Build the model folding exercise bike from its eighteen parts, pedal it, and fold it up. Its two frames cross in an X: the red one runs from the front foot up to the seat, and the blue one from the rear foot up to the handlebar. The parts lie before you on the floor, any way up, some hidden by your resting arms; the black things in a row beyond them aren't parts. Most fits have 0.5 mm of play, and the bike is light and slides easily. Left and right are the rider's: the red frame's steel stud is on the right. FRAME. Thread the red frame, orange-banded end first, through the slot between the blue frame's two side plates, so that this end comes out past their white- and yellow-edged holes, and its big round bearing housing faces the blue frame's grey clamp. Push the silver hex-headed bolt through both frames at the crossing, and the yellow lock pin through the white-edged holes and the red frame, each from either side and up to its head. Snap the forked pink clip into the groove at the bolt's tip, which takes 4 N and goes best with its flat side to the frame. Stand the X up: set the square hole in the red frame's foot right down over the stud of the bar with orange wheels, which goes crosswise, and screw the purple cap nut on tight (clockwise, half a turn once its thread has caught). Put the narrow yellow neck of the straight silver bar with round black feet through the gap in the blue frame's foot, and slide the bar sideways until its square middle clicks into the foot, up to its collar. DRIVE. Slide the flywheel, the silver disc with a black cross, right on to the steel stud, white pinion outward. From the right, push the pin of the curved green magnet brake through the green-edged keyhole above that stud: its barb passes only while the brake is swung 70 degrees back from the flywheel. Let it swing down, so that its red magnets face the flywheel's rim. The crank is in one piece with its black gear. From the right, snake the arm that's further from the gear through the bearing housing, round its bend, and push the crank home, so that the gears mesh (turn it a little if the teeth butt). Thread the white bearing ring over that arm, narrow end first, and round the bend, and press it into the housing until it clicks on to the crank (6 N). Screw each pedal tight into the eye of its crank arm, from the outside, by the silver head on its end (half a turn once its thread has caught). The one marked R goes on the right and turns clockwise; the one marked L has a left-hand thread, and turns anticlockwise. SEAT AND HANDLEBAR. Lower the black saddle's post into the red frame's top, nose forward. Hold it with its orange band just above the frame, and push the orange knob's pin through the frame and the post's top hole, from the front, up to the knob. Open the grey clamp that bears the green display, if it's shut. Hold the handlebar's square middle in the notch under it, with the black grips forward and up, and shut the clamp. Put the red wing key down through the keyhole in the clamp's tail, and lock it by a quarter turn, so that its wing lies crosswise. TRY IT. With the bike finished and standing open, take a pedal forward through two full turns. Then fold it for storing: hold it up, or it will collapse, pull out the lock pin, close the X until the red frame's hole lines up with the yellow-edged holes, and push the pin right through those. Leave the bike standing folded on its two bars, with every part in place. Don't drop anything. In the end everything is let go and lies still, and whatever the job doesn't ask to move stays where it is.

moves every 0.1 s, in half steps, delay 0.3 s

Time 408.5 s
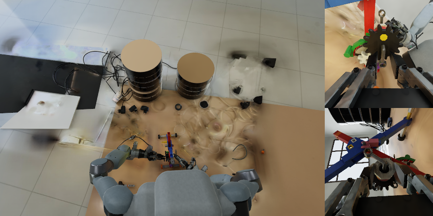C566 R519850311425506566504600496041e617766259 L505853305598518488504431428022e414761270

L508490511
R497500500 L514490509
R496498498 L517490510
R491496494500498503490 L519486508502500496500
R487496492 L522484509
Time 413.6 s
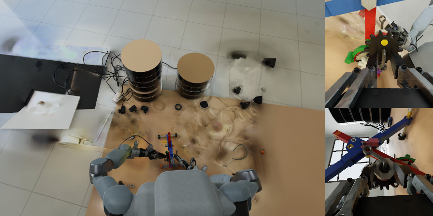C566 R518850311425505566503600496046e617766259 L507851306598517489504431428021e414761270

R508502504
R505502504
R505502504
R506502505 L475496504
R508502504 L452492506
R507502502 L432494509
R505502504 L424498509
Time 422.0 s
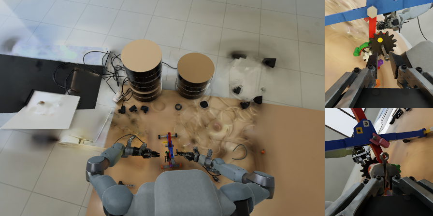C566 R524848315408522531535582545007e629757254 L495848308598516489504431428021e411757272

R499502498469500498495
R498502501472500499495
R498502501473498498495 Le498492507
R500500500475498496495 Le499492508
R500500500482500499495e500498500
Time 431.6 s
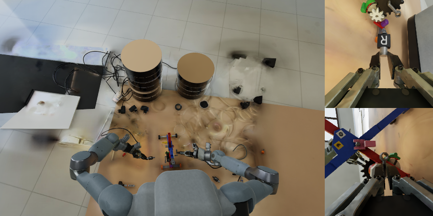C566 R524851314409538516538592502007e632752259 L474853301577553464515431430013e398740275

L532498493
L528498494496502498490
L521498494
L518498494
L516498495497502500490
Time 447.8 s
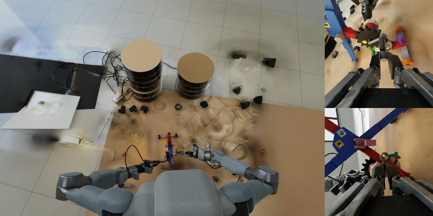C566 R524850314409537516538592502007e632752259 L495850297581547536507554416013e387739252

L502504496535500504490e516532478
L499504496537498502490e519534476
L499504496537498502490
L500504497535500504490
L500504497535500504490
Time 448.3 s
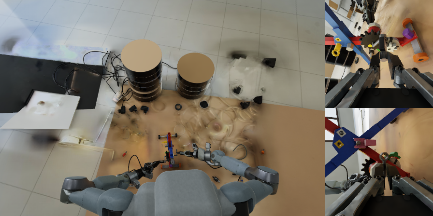C566 R524850314409537516538592502007e632752259 L495849297579534550504580440013e391746248

L499504498538498504490
L500504500538498504490
L498504501520500503490
L498504501
hold
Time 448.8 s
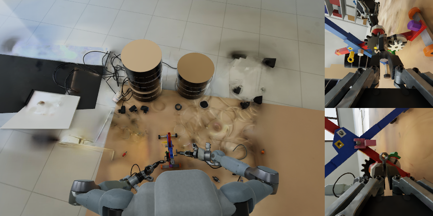C566 R524850314409537516538592502007e632752259 L495849296579517560502596471014e397755245

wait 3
L501500502
L501500502498500501520
L501500502500500500520
L500500500500500500516
L502500499500500500505
L503500498
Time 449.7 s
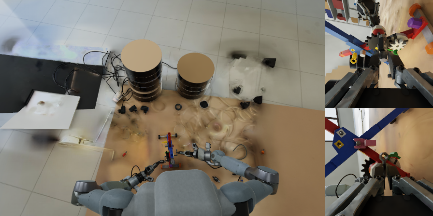C566 R524850314409537516538592502007e632752259 L495849296579515560501597476022e399757245

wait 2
R500498500503500500494
R500498500508500501494
R500498500514500502494
R500496500518500501494
R499496498521500502494
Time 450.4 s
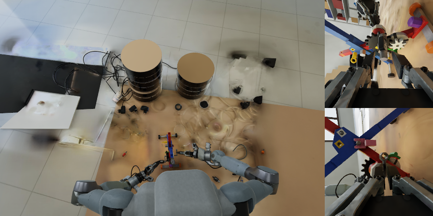C566 R524850314409537516538592504007e632752259 L495849297578515560500597476032e398757245

R498496497524500502494
R499496498522500503494
R499498498520500503494
R499498498514500502494
R499500498511500502494
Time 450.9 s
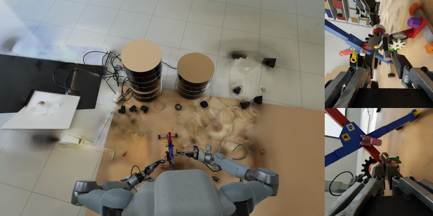C566 R524849315408532523537590521007e632753257 L495849297578515560500597476032e398757245

R499500498506500501494 L477496482
L454490465
L440490453
L466494471507512510540
L491494492516524518540
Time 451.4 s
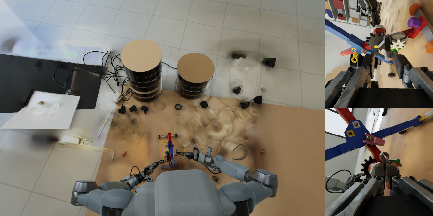C566 R524849314408529526536588530007e631754256 L493848295578514560501597476033e398756245

L500492517523526520540
L503492520523524520523
L506494518520524520512
L506492518520526520500
L504492519520526520500
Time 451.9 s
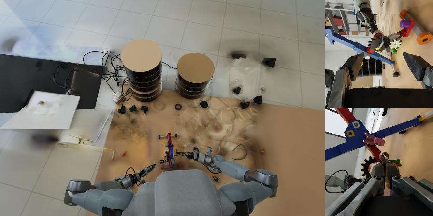C566 R524849314408529526536588530007e631754256 L489847290585517549487598489078e393750246

L504492519520524520500
L506492518522524519500
L507490520522526519500
L507492520520526520500
L507490520520526520500
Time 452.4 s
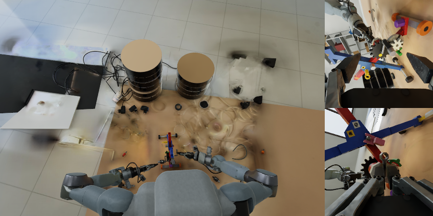C566 R524849314408529526536588530007e631754256 L491846292591526531469594512086e390743253

L508490517520526520500
L506490518522524519500
L507490520522524519500
L508492517519526518500
L509490518519526518500
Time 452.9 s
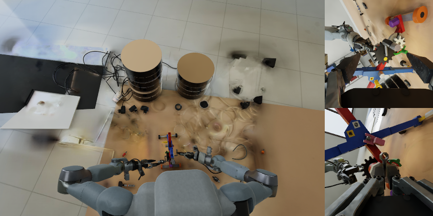C566 R524849314408529526536588530007e631754256 L494845295591538515459583538086e388737260

L509492518520526520500
L510490517522526519500
L510488517522526519500
L512490516520526520500
L512490516519526518500
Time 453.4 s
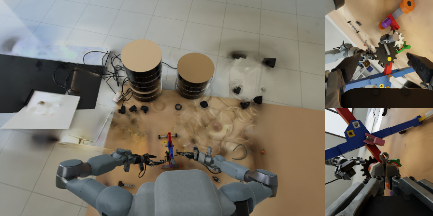C566 R524849314408529526536588530007e631754256 L496844298585553502458566562086e388731266

L514488515520526517500e504490519
L512490516522526519500e506490518
L513488518522524519500
L514488519522526519500
L512490516520526517500
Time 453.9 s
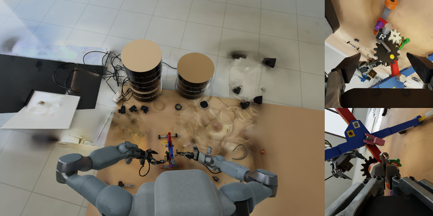C566 R524849314408529526536588530007e631754256 L497843300573568493466546582086e389727272

L512490516520526517500
L511494514520526520500
L516494515520526520500
L517506510514516512500
L516516505506506505500
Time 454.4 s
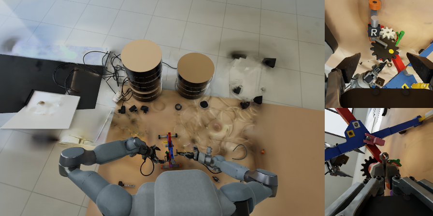C566 R524849314408529526536588530007e631754256 L500842304559581491481524595086e392725279

L507524500
L506520501501502502500
L504518502
L504516502502502503500
L504514502
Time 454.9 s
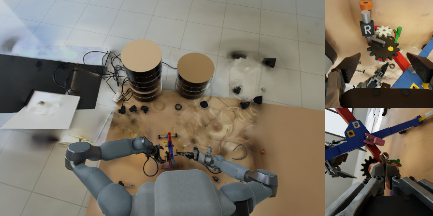C566 R524849314408529526536588530007e631754256 L504844305552585492489515598086e397726285

L504514502
L502512503
L498508504
L497504502
L497502502
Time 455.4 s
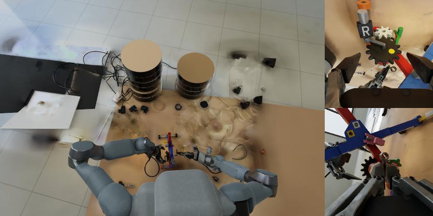C566 R524849314408529526536588530007e631754256 L506847305551586492491514599086e399728287

L497502502
L497502502
L497502502
L497502502
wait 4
L507510500500504503500
L512518499
L515518496498504501500
L509516496497502502500
L509512498
L507508500
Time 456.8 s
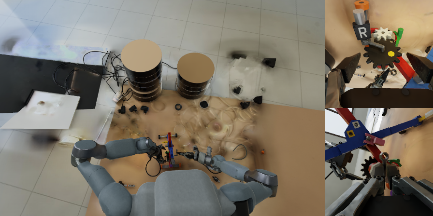C566 R524849314408529526536588530007e631754256 L507850305549587492492514599086e402729289

L507510500
L509510498
L509508498
L507504500
L504502499
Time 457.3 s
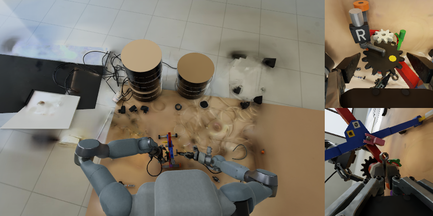C566 R524849314408529526536588530007e631754256 L509853305548587490493515599086e404731290

hold
L503498500500502500460
L504498502500502500460
L504498502500500500460
L503498500500500500460
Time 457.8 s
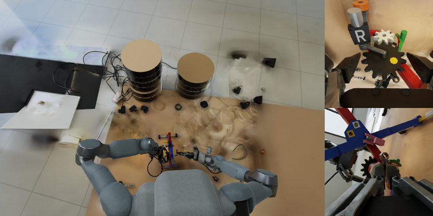C566 R524849314408529526536588530007e631754256 L509854305548587490493515599081e405732291

L503498500500500500460
L503498500500500500460
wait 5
R501500502
hold
R501500502500502500514
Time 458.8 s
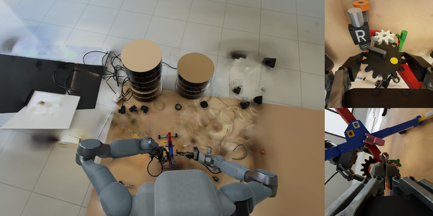C566 R524849314408529526536588530007e631754256 L509854305547587490493515599076e406732291

R501500502500502500514
R501500502500500500511
hold
hold
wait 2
R530494490
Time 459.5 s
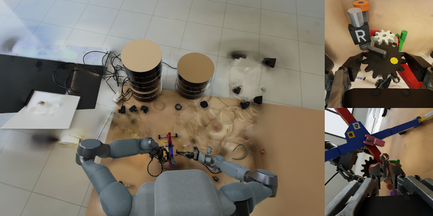C566 R524849315408528527536588530019e632754255 L509854305547588490493515599076e406732291

R557486482
R573484478
R541486484
R536500478507498492515
R545506466513496488515
R563514458512496483511
R538510467507498490500
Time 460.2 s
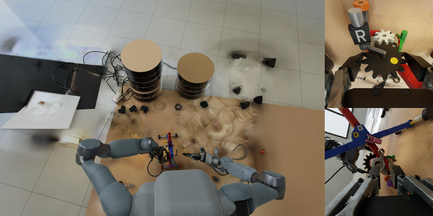C566 R536846311408529526537588531021e637748253 L509854305547588490493515599075e406732291

R535510466507498490500
R546514461512496486500
R561520452513494480500
R536512468506496488500
R534508469507498490500e510484477
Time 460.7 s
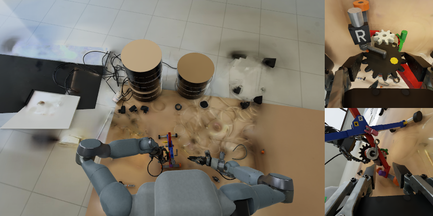C566 R547848304411537527545579542034e642741249 L509854305547588490493515599075e406732291

R547512462512496486500e514478475
R561518454514496482500
R537510472509498488500
R534510469507498490500
R547512462512496486500
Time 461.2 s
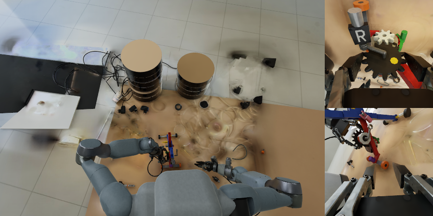C566 R560852295416546528553567552034e646735245 L509854305547587490493515599075e406732291

R561518452512496483500
R539512466507498490500
R539514466508496487500
R551514462512496483500
R561516452512496483500
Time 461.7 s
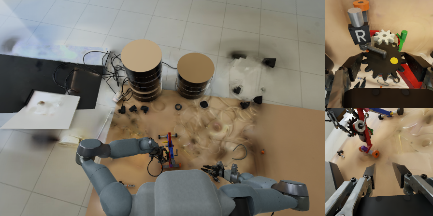C566 R571854287420552531559555560034e648729243 L509854305547587490493515599075e406732291

R538512464507498490500
R543514468506498488500e504490479
R552514463512496483500e504488475
R566518458514496482500
R543512470507498490500
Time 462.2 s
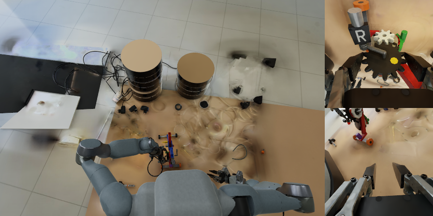C566 R582858279426558533562541567034e650726241 L509854305547587490493515599075e406732291

R543512470508498487500
R552512463512496483500
R563518450512496483500
R542512466507498490500e499500468
R542512473509500488500
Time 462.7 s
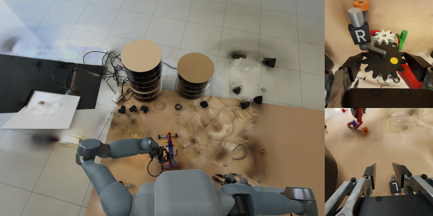C566 R594861272432563538564525573034e650724236 L509854305547587490493515599075e406732291

R545510474512498486500
R551512472509500486500
R545508476509500488500
R532506486508500491500e482508436
R521512494505502494500
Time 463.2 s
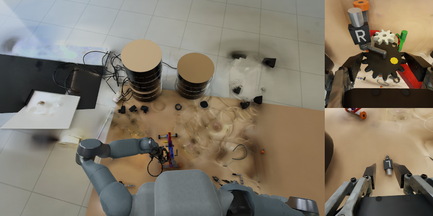C566 R605864262438567541563511577034e649724225 L509854305547587490493515599075e406732291

R510518503504502495500
R502518503
R501516504503500498500e482520473
R502516503505500496500e482520469
R505514504
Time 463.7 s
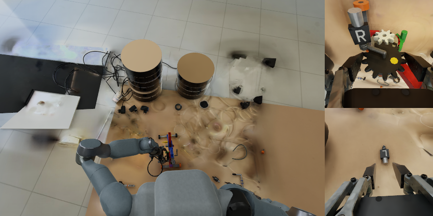C566 R610867260442569544563503578034e645727215 L509854305547587490493515599075e406732291

R506514501502500496500
R504510505
R501504504e491508484
Re491506484
hold
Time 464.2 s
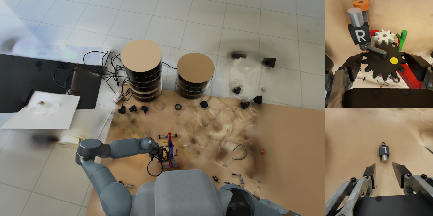C566 R610871260443569545562500578034e642731210 L509854305547587490493515599075e406732291

hold
hold
hold
hold
hold
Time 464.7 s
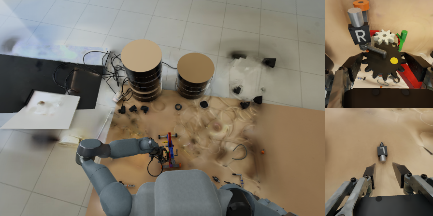C566 R610871261444569545562499578034e641732209 L509854305547587490493515599076e406732291

hold
R492512509499500498492
R484522515499500498492
R478522521502500499494
R485516514
R491514512e485518486
R494512509e482518483
R495510514
R498508511
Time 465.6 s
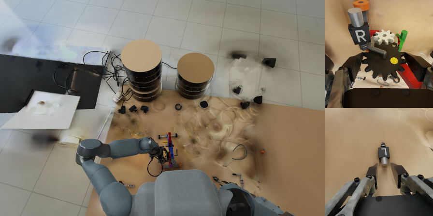C566 R606876263444570544562499579027e639736208 L509854305547587490493515599076e406732291

R496508511
R494510509
R495508506
R497506502e488510487
R497504500e489506486
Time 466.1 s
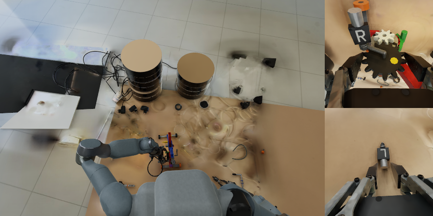C566 R605878265445570545562499578027e636739206 L509854305547587490493515599076e406732291

R502500503
R504500502499500498474
R503500500499500498474
R502498503500500500484
R502498503500500500488
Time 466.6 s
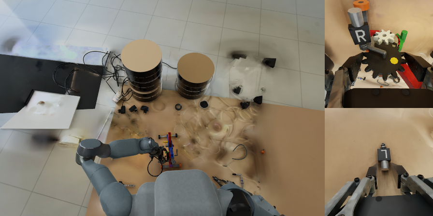C566 R604879265445570545562499578022e634741205 L509854305547587490493515599076e406732291

R502498503502500499488
R502498503502500499488
R501498504
R501498504
R501498504
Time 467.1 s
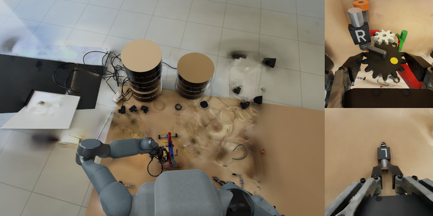C566 R604879265445571544562499578014e635739205 L509854305547587490493515599076e406732291

R501498504
R501498504
R501498504
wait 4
R500456500
R500412500
R474412519492490503490
R443434538485482506490
R436454555488480507490e522482539
R441474552488480507490e510508533
R445482554488480507490
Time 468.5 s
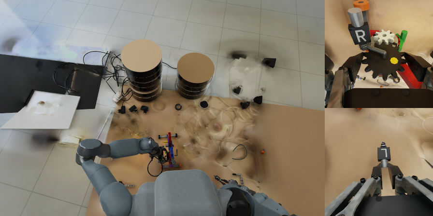C566 R602866268444572540560502580014e642728207 L509854305547587490493515599076e406732291

R449482558489480506490
R448482557488482504490
R448482554486482505490
R448482557488482507490
R449484558488482507490
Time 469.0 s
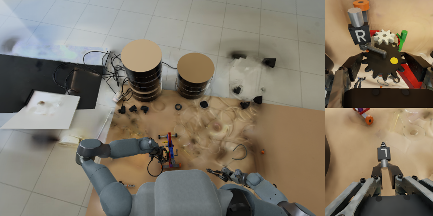C566 R589860280435573520544515588014e645729218 L509854305547587490493515599076e406732291

R450486553486482505490
R450486557488482504490
R449486558488482504490
R450486557488482504490
R450486557486482505490
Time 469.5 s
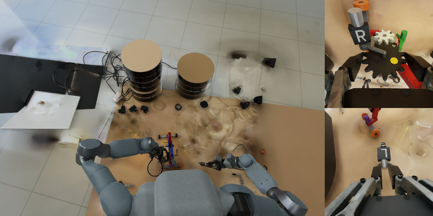C566 R576855293430571498527529592014e642740229 L509854305547587490493515599076e406732291

R450486557486482505490
R452486556486484505490
R452486556485484504490
R452488553485482504490e458516607
R456488551488484504490e461502604
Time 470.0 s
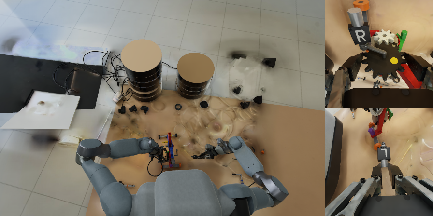C566 R563851306429567478510541591014e633753247 L509854305547587490493515599076e406732291

R477494532493488500490
R475498516494494499490
R472500506
R468498504496496501490e494488532
R474500502e499482536
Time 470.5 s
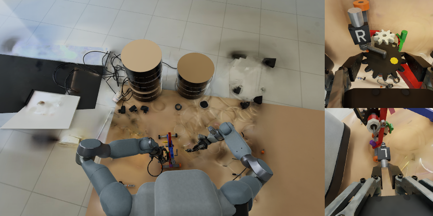C566 R553848316431562463498549587014e624757268 L509854305547587490493515599076e406732291

R486504501
R490502500497498500490
R487500502
R484500502e498488524
R484500499497498500490e499484526
